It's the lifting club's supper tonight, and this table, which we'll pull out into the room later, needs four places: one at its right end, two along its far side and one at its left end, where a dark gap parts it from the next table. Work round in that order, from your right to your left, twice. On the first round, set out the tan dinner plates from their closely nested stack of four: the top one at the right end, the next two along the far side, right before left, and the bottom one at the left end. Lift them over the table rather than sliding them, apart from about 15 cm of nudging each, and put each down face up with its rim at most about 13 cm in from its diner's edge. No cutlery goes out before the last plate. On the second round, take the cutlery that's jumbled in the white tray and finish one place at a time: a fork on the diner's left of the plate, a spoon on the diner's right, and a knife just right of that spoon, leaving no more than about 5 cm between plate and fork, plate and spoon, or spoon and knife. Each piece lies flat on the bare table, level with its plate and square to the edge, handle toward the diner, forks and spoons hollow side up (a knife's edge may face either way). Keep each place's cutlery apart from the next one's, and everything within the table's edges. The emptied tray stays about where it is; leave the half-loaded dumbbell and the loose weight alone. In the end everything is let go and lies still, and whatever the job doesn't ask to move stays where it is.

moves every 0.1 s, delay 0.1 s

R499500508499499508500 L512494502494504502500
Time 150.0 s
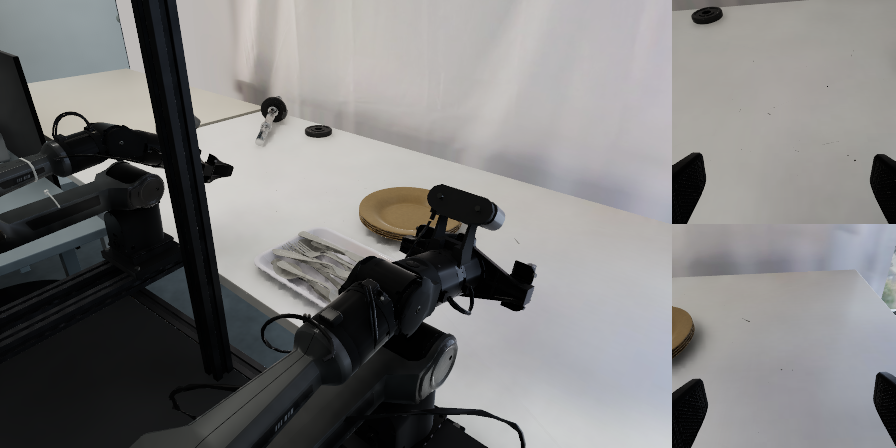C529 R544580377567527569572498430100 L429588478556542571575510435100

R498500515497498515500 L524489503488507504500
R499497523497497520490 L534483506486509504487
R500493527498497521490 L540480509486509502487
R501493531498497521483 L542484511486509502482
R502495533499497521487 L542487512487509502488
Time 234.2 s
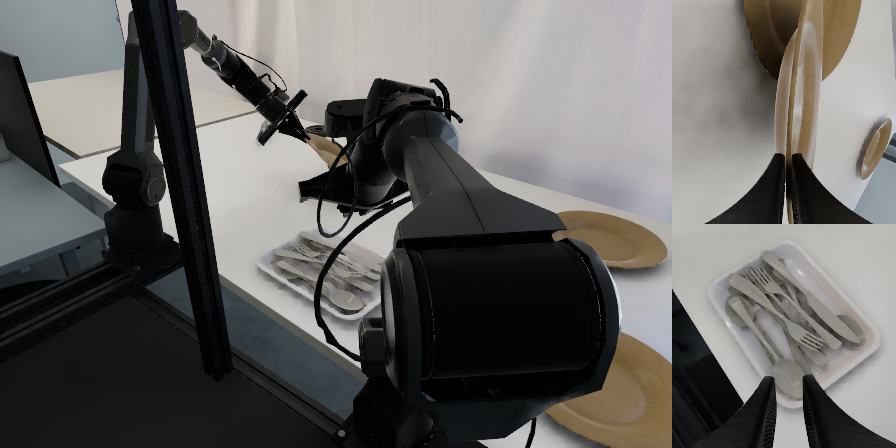C529 R499572394485576563597500524016 L475592524573568501568427510003

L468472522507491493498
L468473521507491493498
L467474520507490493498
L467474520507490493498
L466475520507490494498
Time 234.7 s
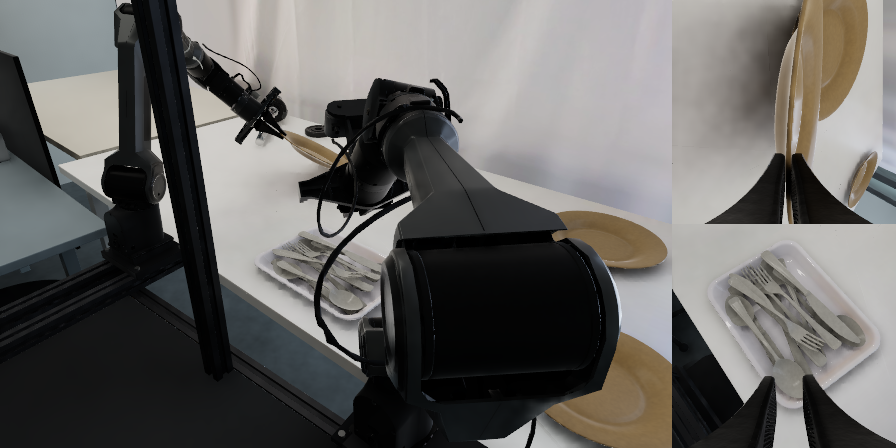C529 R499572394485576563597500524016 L459593532574566513563426521003

L465475520508490494498
L465476520508490494498
L465477519509490495498
L464478519509489495498
L463479519508489496498
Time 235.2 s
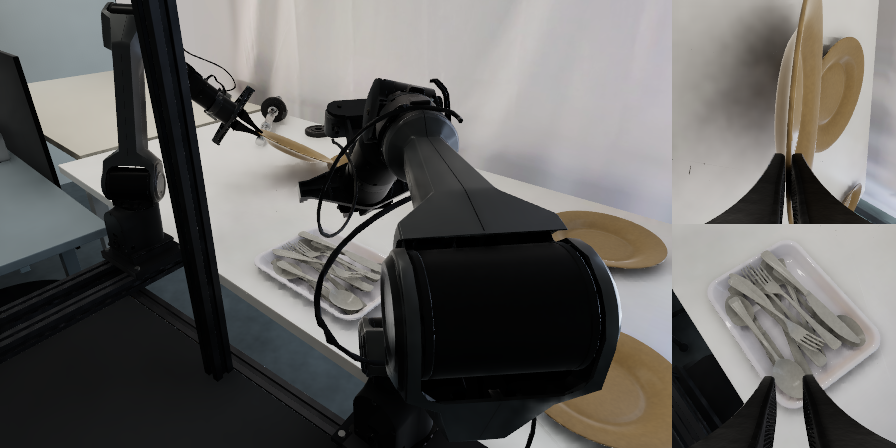C529 R499572394485576563597500524016 L443594538572564525557424530003

L462480519508489496498
L462481519509489496498
L462484518509489496498
L461486517508489497498
L460487517508489497498
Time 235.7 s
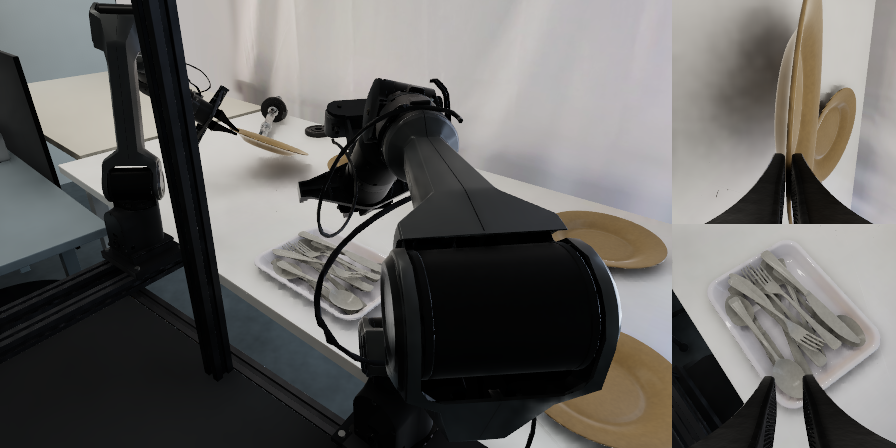C529 R499572394485576563597500524016 L426594544568562539550422537003

L460486516508489497498
L459486515508488498498
L459486515508488498498
L459487514508489498498
L458487514508489498498
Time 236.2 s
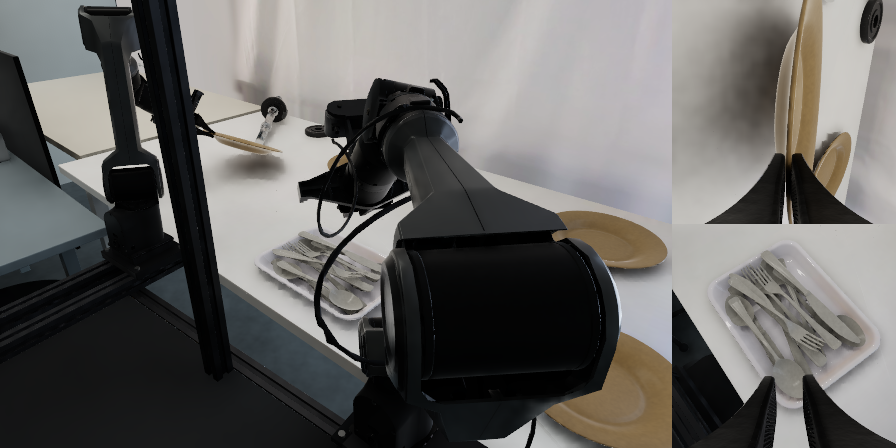C529 R499572394485576563597500524016 L409597547561561551542421545003

L458487513509489499498
L457486513509488499498
L457486512509488499498
L456486511509488499498
L456486511509488500498
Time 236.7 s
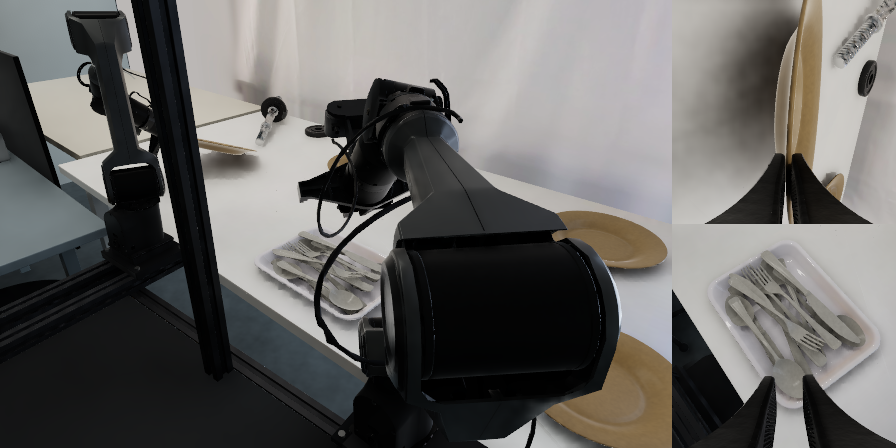C529 R499572394485576563597500524016 L392601550552559561532420550003

L456485510509488500498
L455484510510488501498
L454484510510489501498
L453483511510488501498
R498506511495500499500 L459490510510490502498
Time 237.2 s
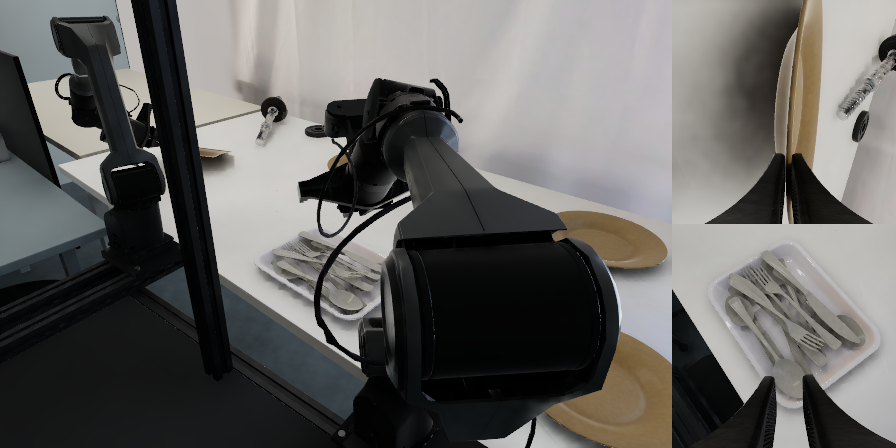C529 R499572394485576563597500524016 L376605550541558571522419554003

R496512523489500498500 L465499510509492502498
R495514532487500497511 L475510506502495506498
R494512536488500497511 L481520501494497509498
R493513537488500497514 L484526498486498511498
R492514536488500496509 L483534495480498514498
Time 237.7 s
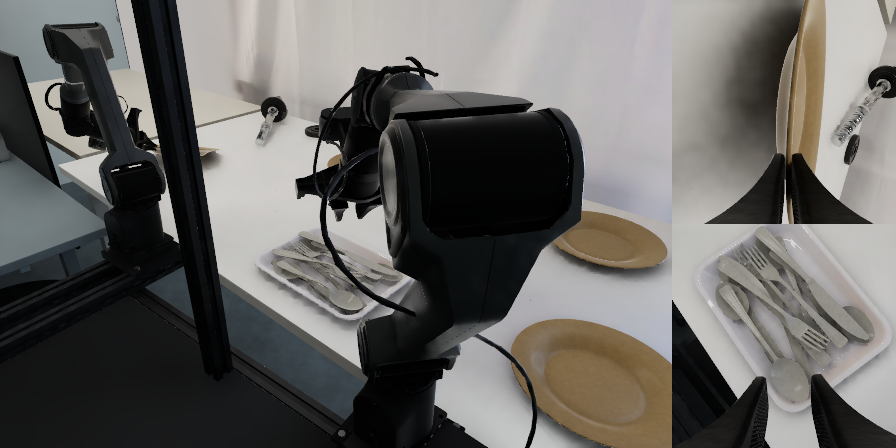C529 R497579404487586548597501524028 L368608551536556574519417553004

R493514533489500496507 L484531494483497512514
R494512528491500497500 L488524495489497508509
R495509522493500498500 L493512497495499505500
R496505513495500498500 L498492504
R497504509496499498500 L497487506504501502511
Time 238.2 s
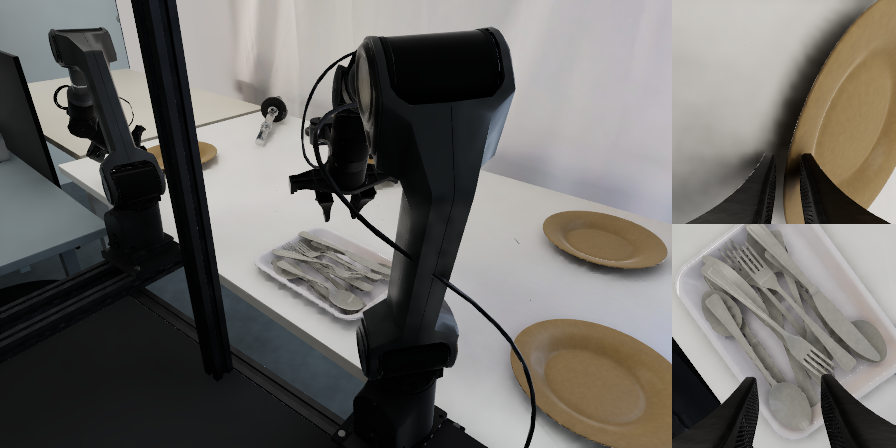C529 R494586416491593535597501523037 L364622548528574561525433570015

R497504508496500498500 L497487506504501502511
R498503508496500499500 L497488505504501502506
R498502507496500499500 L498489505504501502500
R498502506496500499500 L498490505503501502500
R498502505496500499500 L499492505
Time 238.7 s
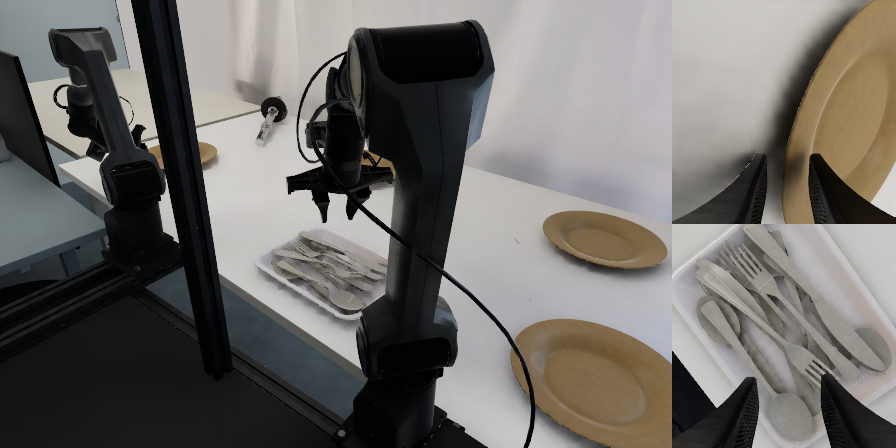C529 R493589420492595530597501523037 L364621548528574562526432569025

R498502505497499499500 L498492504
R499501504497499499500 L498494504
R499499503 L499496503
R499498501 L500498502
R500497499
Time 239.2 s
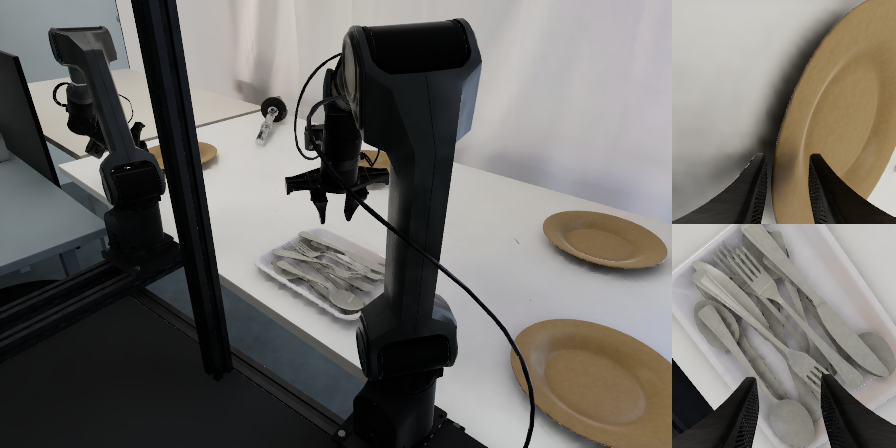C529 R493591422493596526597501523037 L364619549527573563527431568025

R500497499
R500497499
R500497499
R500497499
R500498499
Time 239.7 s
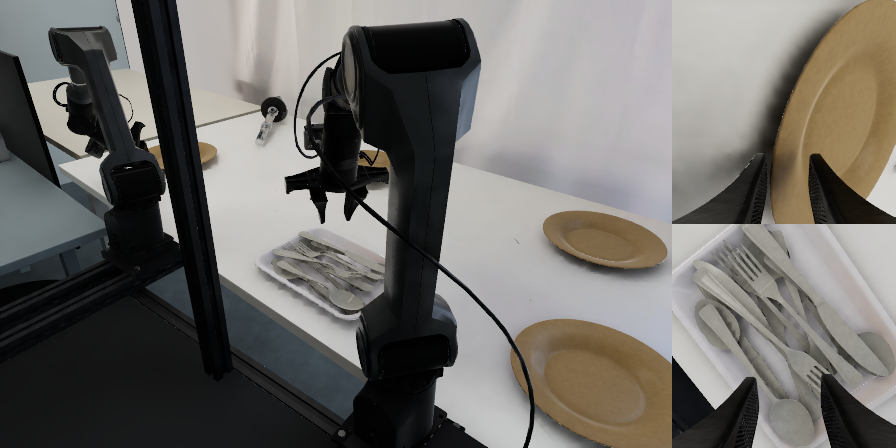C529 R492591422493596526597501524037 L364619549527573563527431567025

hold
hold
hold
R497505497498493499500 L496500490
R495511494495487498500 L492500480
R493516491493481498500 L497491470500503500500
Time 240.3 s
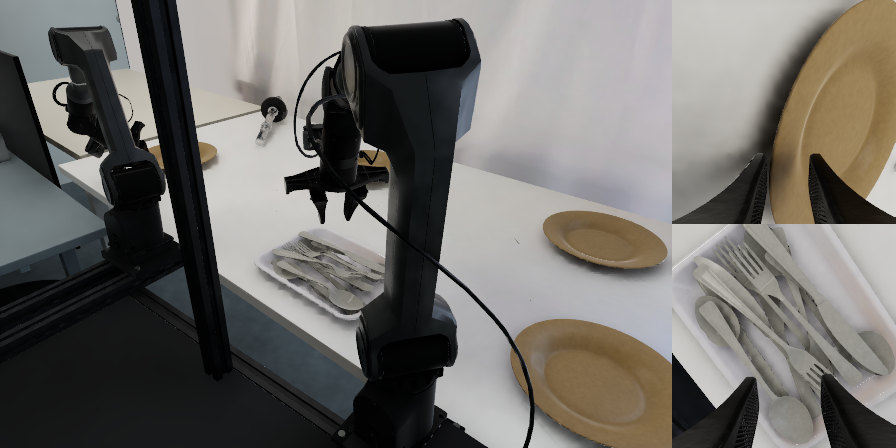C529 R492591421493597524596500527037 L363619549527572564528431567025

R492518490492479498500 L502484464500504501500
R493513493494485499500 L505487473499504501500
R493513492494486500500 L516490478499508503500
R493514491493484500500 L527491480499511504500
R492516489492480500500 L535490478499514506500
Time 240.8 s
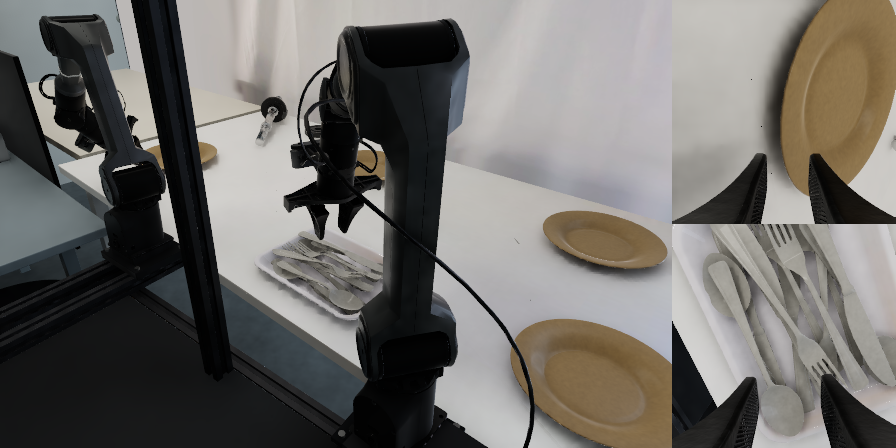C529 R491597418492599514587500549037 L364612539528572564534431564025

R492518489491479500500 L539489478499515506500
R492518488491479500500 L540489478499516506500
R493518488491479500500 L539489478500515506500
R494512491494486500500 L538490477500515507500
R496506495497493501500 L538491476500515507500
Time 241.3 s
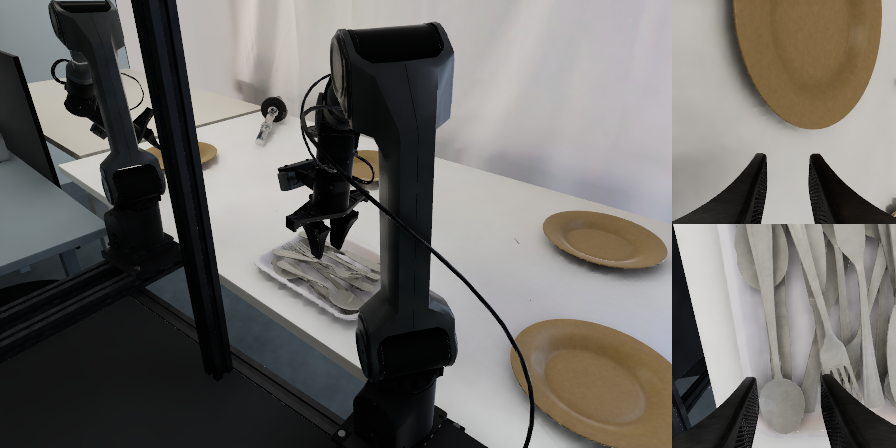C529 R489603414492600501570505571037 L378604533533573559552433554025

R497502498 L538491476500515507500
R498501498 L537492475500515506500
R498501498 L537492474500515506500
R498501499 L536493474500516506500
R498501499 L536494474501516507500
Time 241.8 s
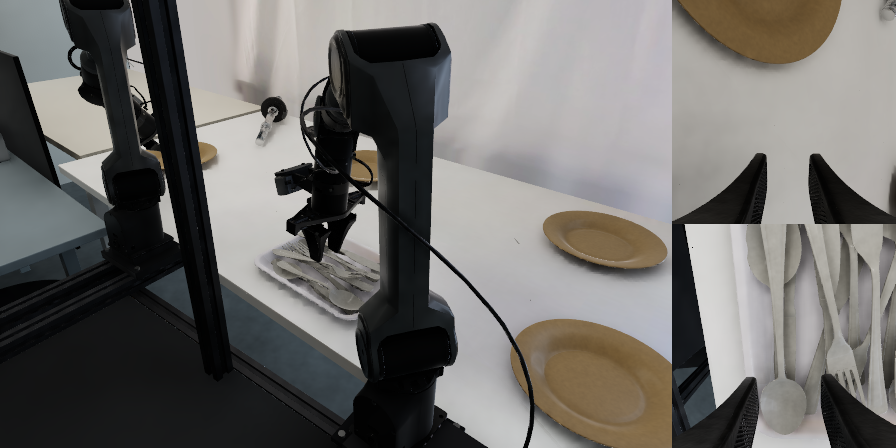C529 R488604414491600499567506574037 L393598525537575555568438539025

R499501499 L536494473501515507500
L536494472501515507500
L535495472501515506500
L534496472501515506500
L533496471501515506500
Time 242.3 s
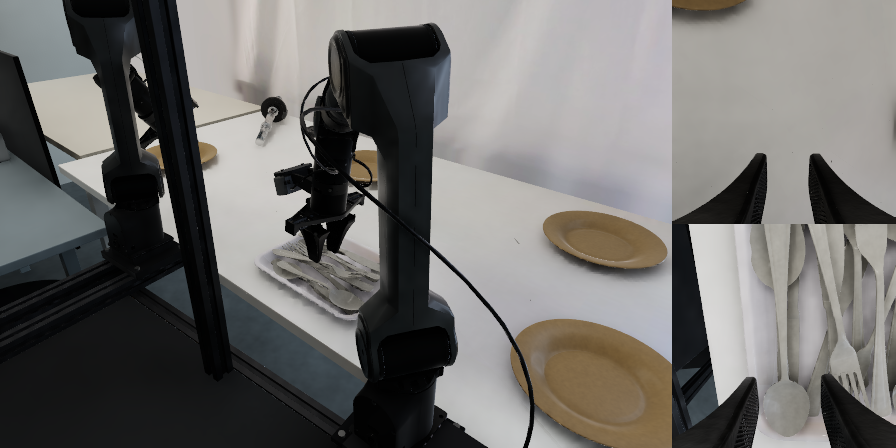C529 R487604414491600499567507574037 L407592516541576551581444519025

L532496470502515506500
L532497469502515506500
L531498469502515506500
L530498469502515506500
L529498468502515506500
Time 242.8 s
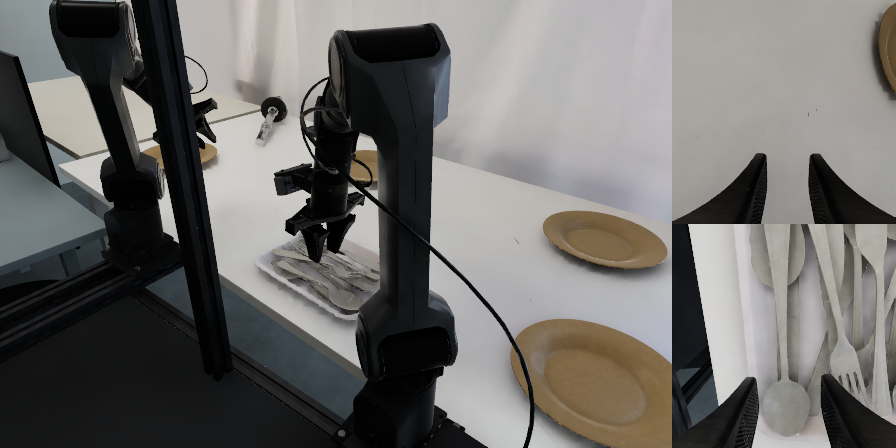C529 R487604414491600499567507574037 L421588505545576547588452494025

L528498467502515505500
L526499466503516505500
L525499466503516505500
L524499466504517506500
L523499465504517506500
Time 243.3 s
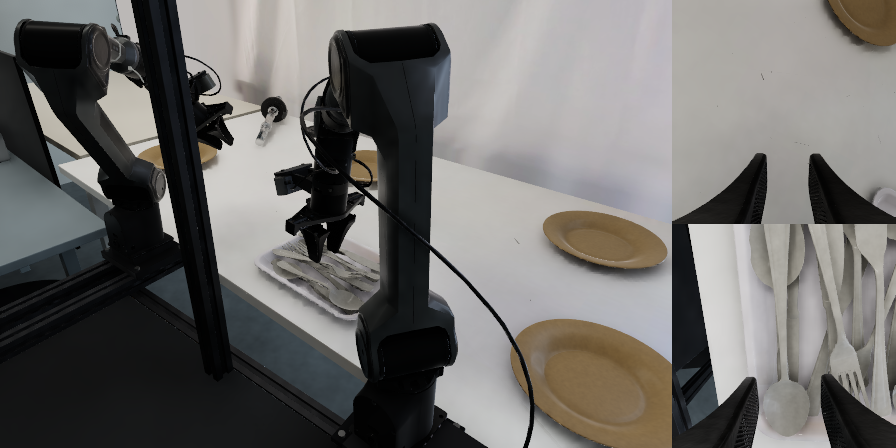C529 R488604414491600499567507574037 L434584492551576541586460467025

L520499465505517505500
L519499465505517505500
L517499465505518505500
L516499465506519504500
L513498467507519504500
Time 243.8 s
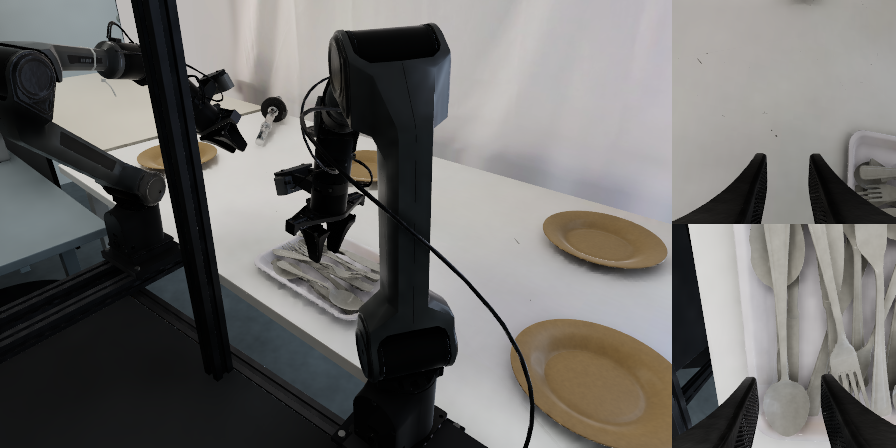C529 R488604414491600499567507574037 L444581477557576532574469440025

L512497467507519503500
L511497469507519503500
L510496471507519502500
L509495472508519501500
L509493473508519500500
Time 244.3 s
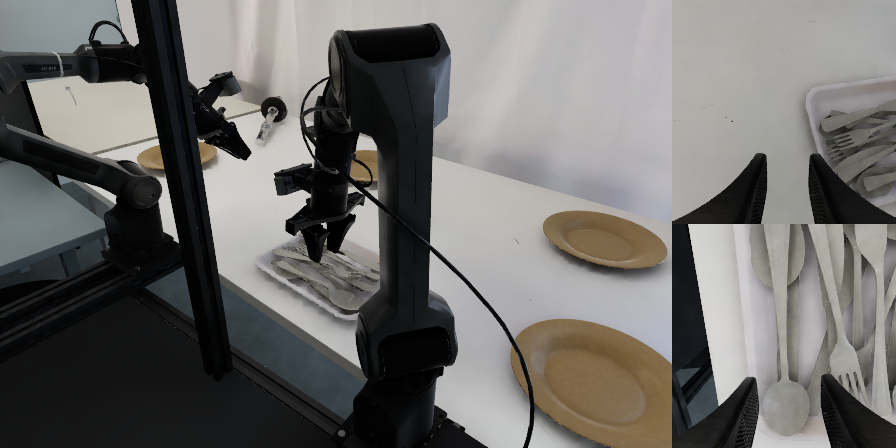C529 R488604414491600499567507574037 L449579462563575519550479416025

L509492474508520500500
L509491475508520499500
L508491474508520499500
L507492474508520498500
L506494485506512498500
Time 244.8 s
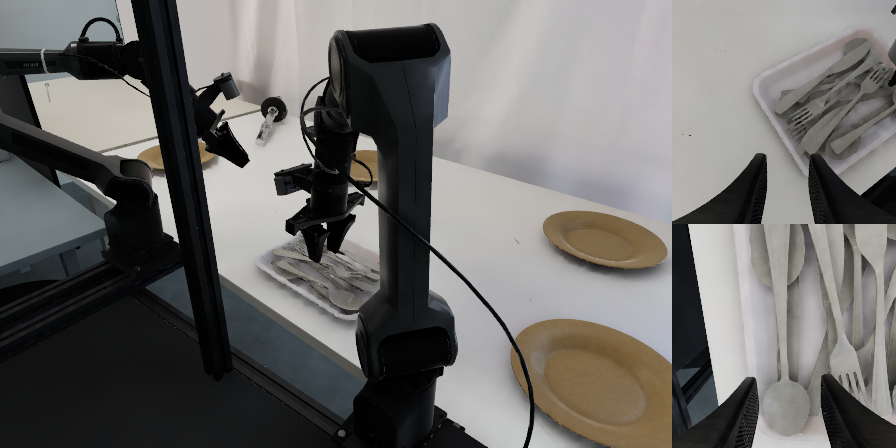C529 R488604414491600499567507574037 L452576448566575505520488403025

L506494488506510498500
L506493487505510498500
L506493486505511498500
L506495492503507498500
L505496493502506498500
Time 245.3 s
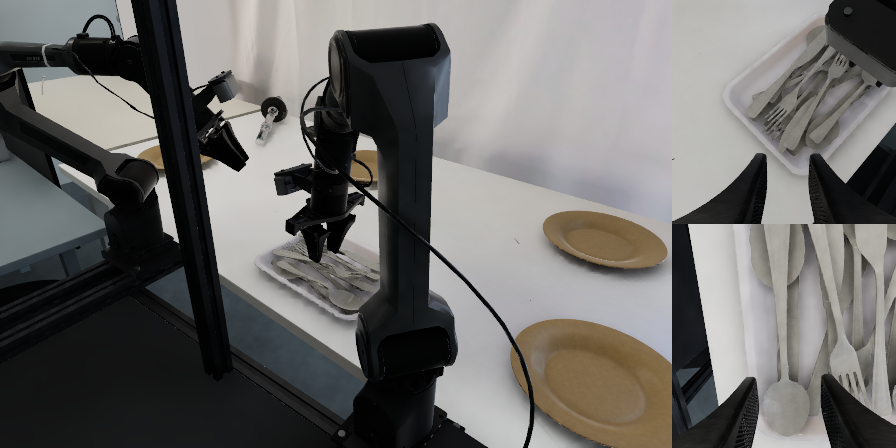C529 R488604414491600499567507574037 L453575441567574497500496400025

L505497493503506498500
L505497491503506498500
L506497492502506498500
L506496494502504498500
L506496494502505498500
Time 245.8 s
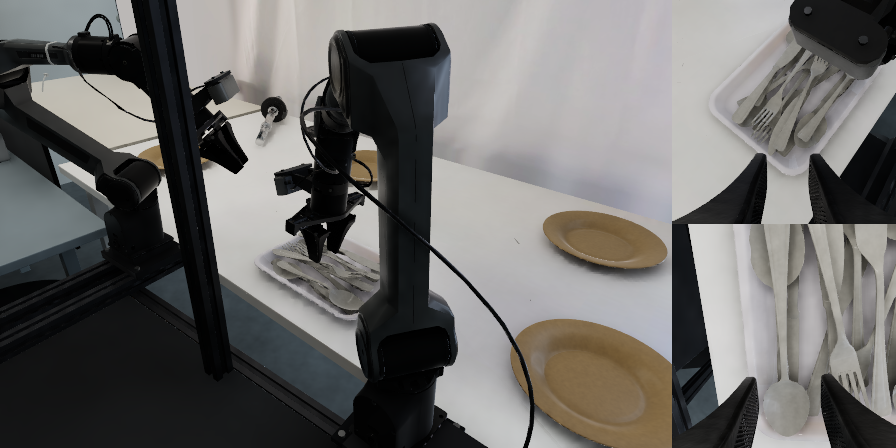C529 R488604414491600499567507574037 L453574437567574492490498400025

L506497493502504499500
L506499497502502499500
L506500499
L505501501
L505501501
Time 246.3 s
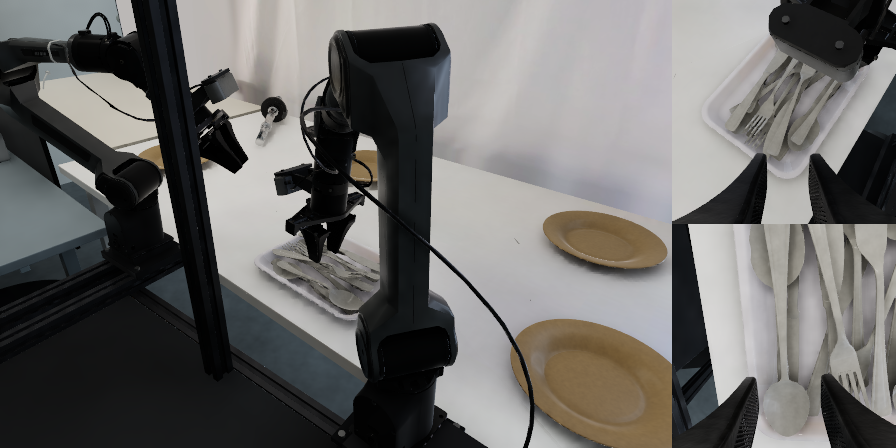C529 R488604414491600499567507574037 L453573435568573490485500401025

L505501502
L505501501
L505500501
L503500501
hold
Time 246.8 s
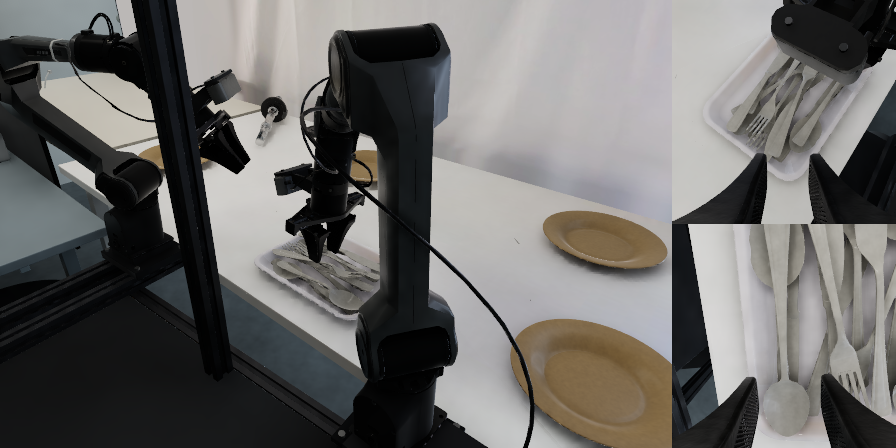C529 R488604414491600499567507574037 L454573435568573491486501401025

hold
hold
hold
R498512499500500500490
R497522498500500500490
